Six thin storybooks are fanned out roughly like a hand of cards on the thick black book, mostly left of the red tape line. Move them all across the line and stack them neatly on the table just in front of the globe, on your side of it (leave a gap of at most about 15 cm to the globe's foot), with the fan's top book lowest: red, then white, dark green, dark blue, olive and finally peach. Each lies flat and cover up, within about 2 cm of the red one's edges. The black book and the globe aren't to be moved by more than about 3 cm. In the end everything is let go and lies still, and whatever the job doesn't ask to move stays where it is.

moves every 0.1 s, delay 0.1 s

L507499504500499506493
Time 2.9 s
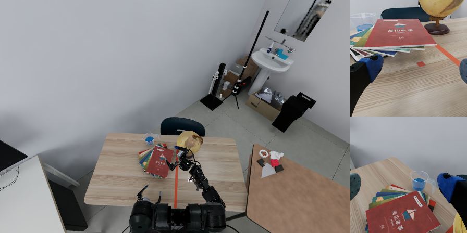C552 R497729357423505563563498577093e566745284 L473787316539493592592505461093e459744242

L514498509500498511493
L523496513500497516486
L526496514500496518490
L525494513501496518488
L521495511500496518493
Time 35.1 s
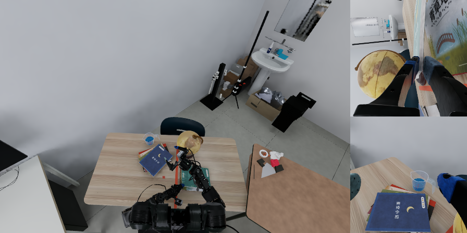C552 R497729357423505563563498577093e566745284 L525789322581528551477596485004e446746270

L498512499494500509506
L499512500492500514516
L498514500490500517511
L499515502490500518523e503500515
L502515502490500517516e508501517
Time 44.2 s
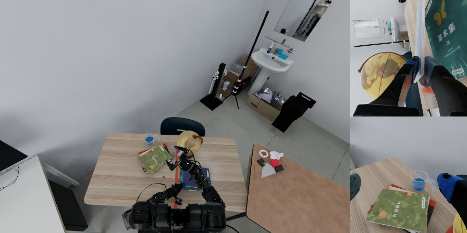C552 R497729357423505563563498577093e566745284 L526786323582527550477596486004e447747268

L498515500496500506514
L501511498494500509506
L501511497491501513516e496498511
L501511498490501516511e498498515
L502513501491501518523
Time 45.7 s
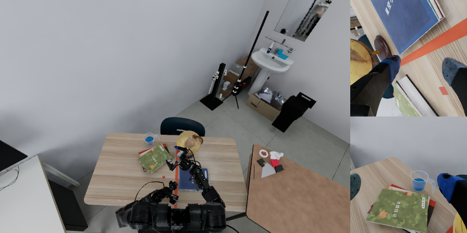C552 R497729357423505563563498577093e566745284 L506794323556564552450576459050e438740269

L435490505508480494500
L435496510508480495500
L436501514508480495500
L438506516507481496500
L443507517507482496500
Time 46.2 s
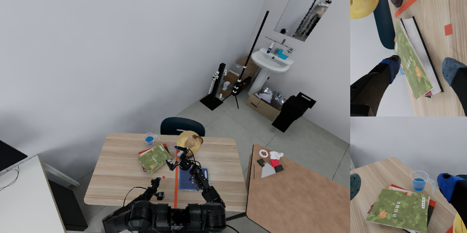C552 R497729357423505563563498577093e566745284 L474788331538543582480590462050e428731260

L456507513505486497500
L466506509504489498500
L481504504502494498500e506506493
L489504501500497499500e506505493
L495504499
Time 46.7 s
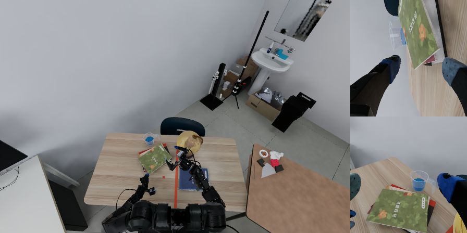C552 R497729357423505563563498577093e566745284 L459788337526535590490594467050e429731259

L498505497
L500505496
L500504496
L500504497
L500503498
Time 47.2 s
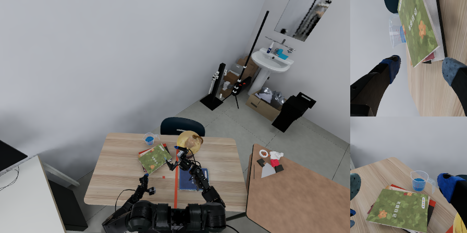C552 R497729357423505563563498577093e566745284 L459789337526535590491593466050e430732258

hold
hold
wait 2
L502505506
L504510512501500500500
L506512520
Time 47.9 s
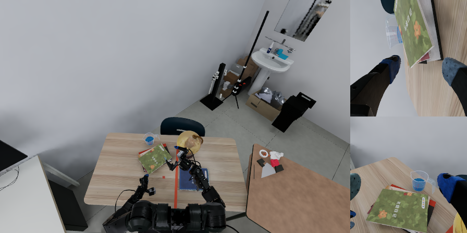C552 R497729357423505563563498577093e566745284 L459792338525537589490593465050e431734259

L508512524503499499500
L508507526503499499500
L509503525
L507497522
L506496519503501499500
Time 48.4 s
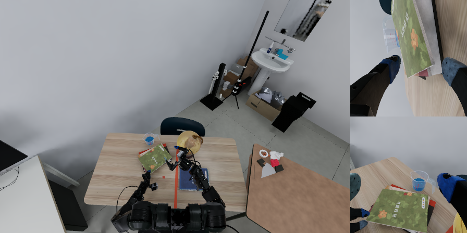C552 R497729357423505563563498577093e566745284 L461796346525535590491594466050e437740264

L504493513505501498482
L503491507507500498482
L502489502508500498473e506504495
L501488500508500498482e506504493
L498486498508499497481
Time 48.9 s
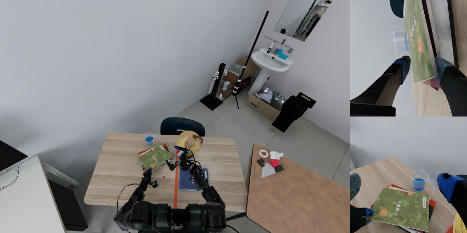C552 R497729357423505563563498577093e566745284 L463793350527526593493597475022e439742266

L499485497507499498490
L499479498505500499490
L499472499503500499500
L497475499
L498478500e496495490
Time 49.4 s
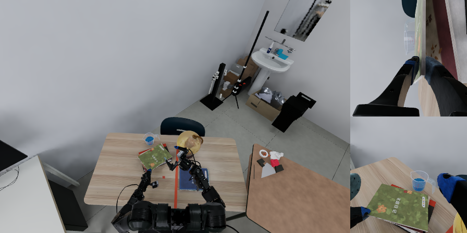C552 R497729357423505563563498577093e566745284 L463784349527520594495598481004e438740262

L499487501e501499493
L500492501
L502495501
L502494502
L502494503
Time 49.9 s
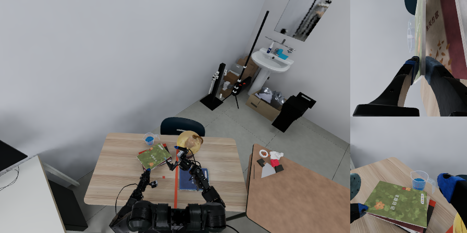C552 R497729357423505563563498577093e566745284 L462783348526520594495598480004e437739259

L502493503
L501495502
L500496501
hold
hold
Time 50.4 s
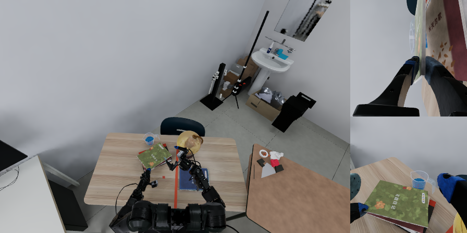C552 R497729357423505563563498577093e566745284 L462781349526519595495598482004e437739259

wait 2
L513500490500506500497
L527501479500513500497
L542502467500520500497
L548504461499522500497
L550503458499523500497
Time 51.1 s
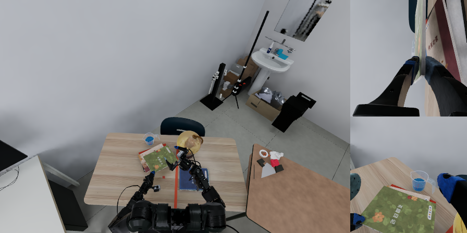C552 R497729357423505563563498577093e566745284 L476780339546517587492599486004e436738257

L550503458499523500497e504500488
L550503459499522500497e506502489
L549503462498520500497
L552504473497518500497
L554504483497516501497
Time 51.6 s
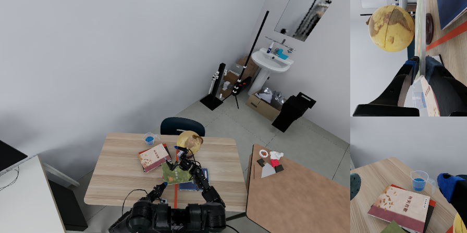C552 R497729357423505563563498577093e566745284 L500783320574520564484598488004e439739255

L555504499498511502497
L556504509498508502497
L548503512498506502497
L540502511498505502497
L525501507499503501497e508506522
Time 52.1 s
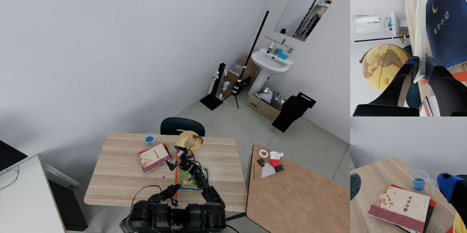C552 R497729357423505563563498577093e566745284 L522785322581527552477596486004e447746261

L516501503e500501520
L507501501
L501502501
L499502501
hold
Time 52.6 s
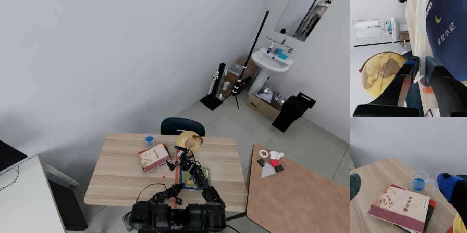C552 R497729357423505563563498577093e566745284 L526785323582526551477596486004e449747266

hold
hold
hold
L499507500499501501497
L498513501498501503497
L498514500496501507514
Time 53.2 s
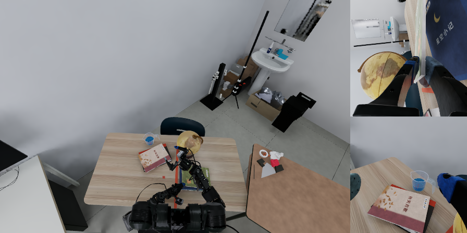C552 R497729357423505563563498577093e566745284 L526787323582528551476596486004e449747267

L499512498494500509506
L501512498492500513516e495497514
L501513499490501516510e495497518
L502514500490503518523
L502514503491501518516
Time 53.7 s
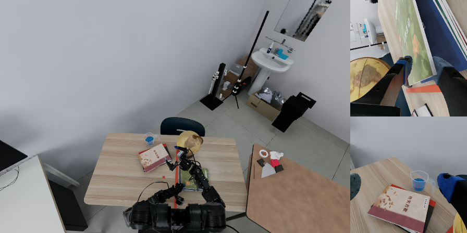C552 R497729357423505563563498577093e566745284 L525795322573551544457586473025e448747271

L503513501490500517522
L505511500490500516514
L494504496494500510507e498497511
L484498491498500503500e483492502
L465496491502498501500
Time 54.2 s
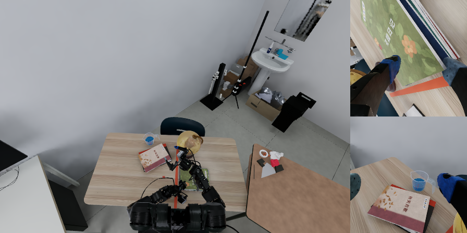C552 R497729357423505563563498577093e566745284 L523799322559573535439569461050e449746275

L453494493503494499500
L444492498504490497500
L438490503506487496500
L435490507507485496500
L436491506506485496500
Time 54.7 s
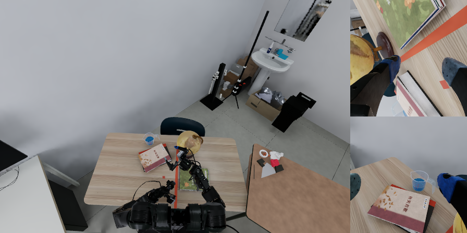C552 R497729357423505563563498577093e566745284 L502793324558563552451578461050e435738269

L437494509506486496500
L437497512506486495500
L436503516506486496500
L437507518506486496500
L443507518505487496500
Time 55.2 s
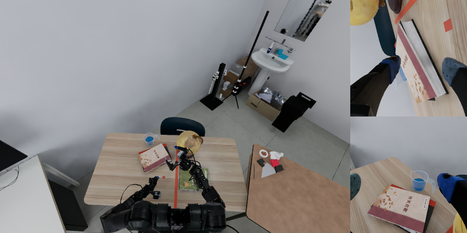C552 R497729357423505563563498577093e566745284 L471788333549544575474590464050e426729263

L448507517505488497500
L460505513504491497500e506508496
L470505510503493498500e508510496
L482503506502494498500
L489506501499496499500
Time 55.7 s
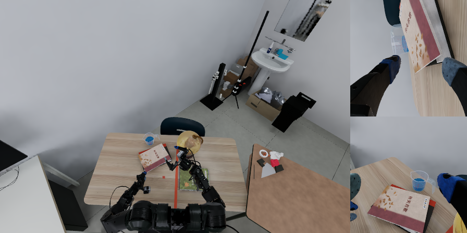C552 R497729357423505563563498577093e566745284 L454789340540535585484593469050e427730262

L496504498
L498504498
L499503498
L500503498
L500503498
L500503498
L500502498
L500502498
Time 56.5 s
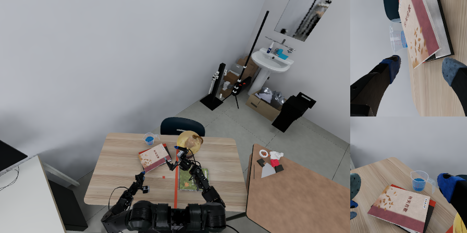C552 R497729357423505563563498577093e566745284 L452789341538535586485594468050e428731262

L500502499
hold
hold
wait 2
L502505506
L505511512
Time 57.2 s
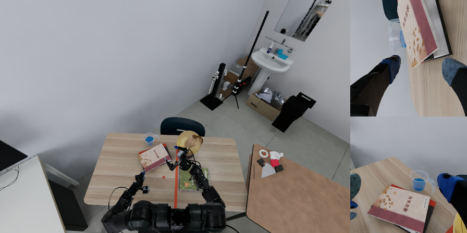C552 R497729357423505563563498577093e566745284 L452791340538536585485593467050e429732263

L508513519
L511514522500501500500
L511509524
L511504524
L510498521
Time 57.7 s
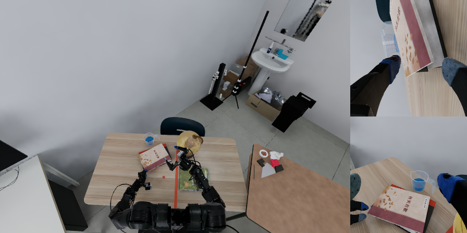C552 R497729357423505563563498577093e566745284 L455797348538537585485593466050e434738268

L509497518502500499500
L506493512505500498483
L504492506507500497483
L501490502509501497474
L499489500509500496482
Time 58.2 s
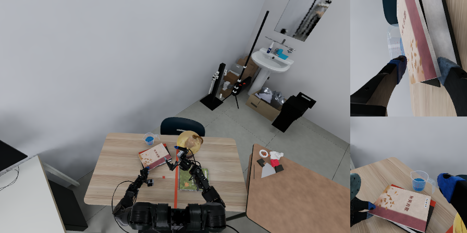C552 R497729357423505563563498577093e566745284 L458795353539531587487595472031e437740272

L498486499509499496480e506505492
L499484498508499496489e505504489
L498479497505499497490
L500473497503500499500
L499476498
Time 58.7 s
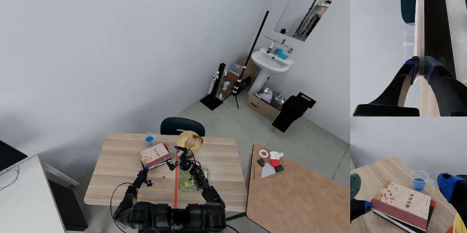C552 R497729357423505563563498577093e566745284 L458787353540520589493598481004e438741268

L497480499
L498488500
L499492501e502501496
L499495502e503503497
L500495502
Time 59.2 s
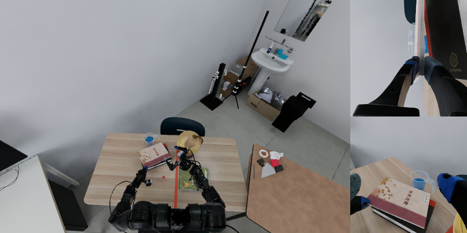C552 R497729357423505563563498577093e566745284 L456783352539520590492598482004e435738265

L502496501
L501496501
L501496501
L501497501
L500498501
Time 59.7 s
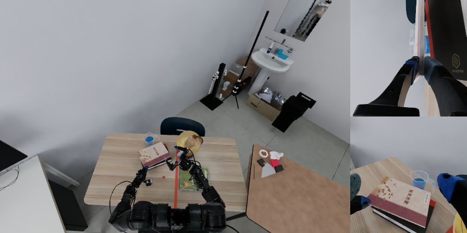C552 R497729357423505563563498577093e566745284 L457782352540519590493598483004e435739264

hold
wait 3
L515500489501505500497
L529500477501510499497
L544502464499515499497
L550504458498518500497
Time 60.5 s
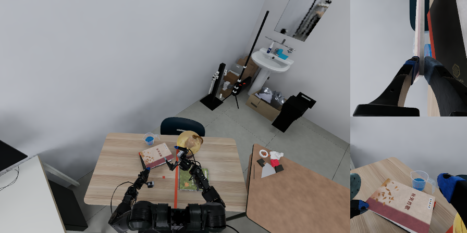C552 R497729357423505563563498577093e566745284 L466781346550516585491599486004e435738261

L553503455499519500497
L552502456499518500497e507502481
L552502457498517500497e510504482
L553501458498516498497
L555502468498514499497
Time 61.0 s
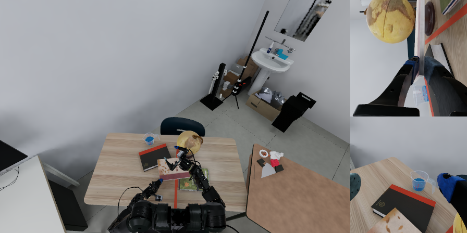C552 R497729357423505563563498577093e566745284 L491781326573518566485598489004e438739255

L558503477497513501497
L560502493496509501497
L561500505497506502497
L553498511499504501497
L546497509499504500497e518513524
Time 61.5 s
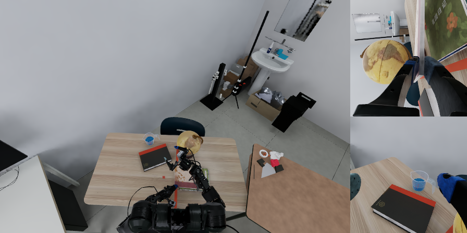C552 R497729357423505563563498577093e566745284 L516785320581526553478597486004e445744256

L529499506e506506523
L517500503500502501497
L506501502
L502501501
hold
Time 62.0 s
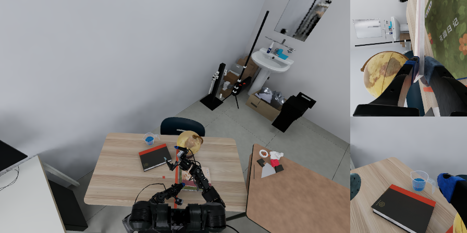C552 R497729357423505563563498577093e566745284 L526784323582526551478597486004e449747263

L502501499
L502501499
L502501499
hold
hold
hold
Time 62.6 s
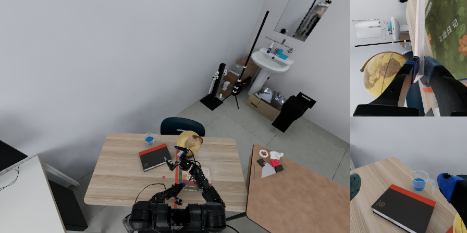C552 R497729357423505563563498577093e566745284 L526784322582526551477596486004e449747263

hold
L499507500499500502497
L498513501498500503497
L498514500496500506514
L498512499494501509506e492497514
L499513498492501514516e491496518
L498514499491502518510
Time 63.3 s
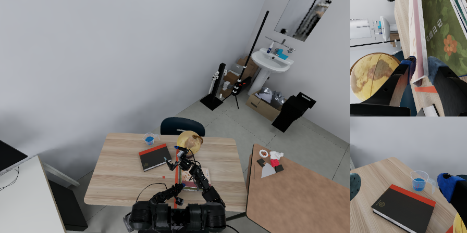C552 R497729357423505563563498577093e566745284 L526790322579538549468592479013e450748266

L499515502490501518523
L501515502490500517516
L503513502490500517522e509501522
L503511501490500516514e510501525
L494504497495501510508
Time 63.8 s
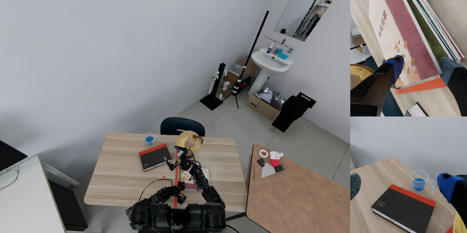C552 R497729357423505563563498577093e566745284 L525799322560571537440570462049e449747273

L484499492498501504500
L473496484499500501500
L465496480
L463491479500500499500e463479485
L463488480501500498500e462475486
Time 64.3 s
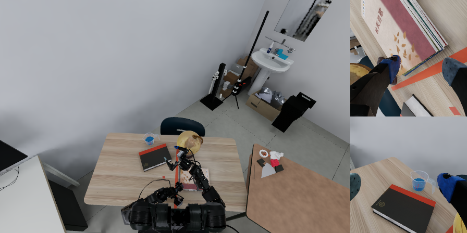C552 R497729357423505563563498577093e566745284 L518795318560571537440571463050e443744272

L465487481501500498500
L467489481500500499500
L475493486500500500500
L481496490
L489499494
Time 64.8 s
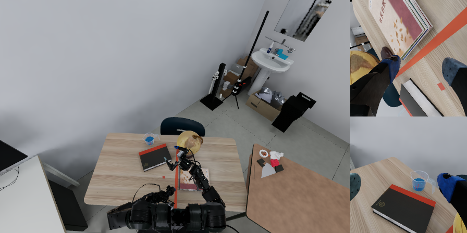C552 R497729357423505563563498577093e566745284 L505788311564567539443575466050e430734267

L494501497
L497503498
L497502498
L497502498
L497502498
L498502498
L499501499
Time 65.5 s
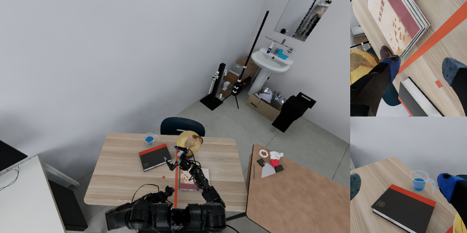C552 R497729357423505563563498577093e566745284 L503788310563567539443574465050e429732267

hold
hold
hold
hold
hold
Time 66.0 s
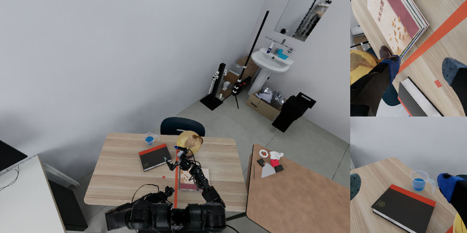C552 R497729357423505563563498577093e566745284 L503788310563567538442574465050e429732266

hold
hold
hold
hold
hold
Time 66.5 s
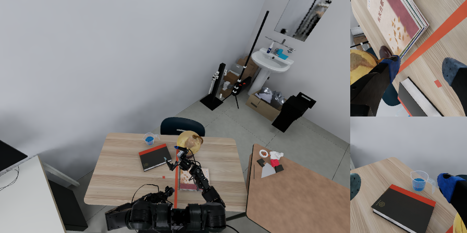C552 R497729357423505563563498577093e566745284 L503788310563567538442574465050e429732266

hold
hold
hold
hold
hold
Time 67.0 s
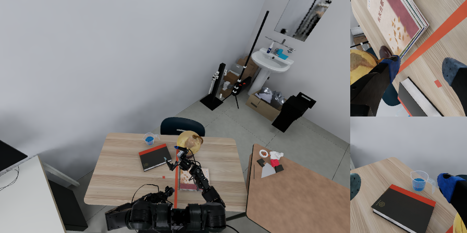C552 R497729357423505563563498577093e566745284 L503788310563567538442574465050e429732266

done
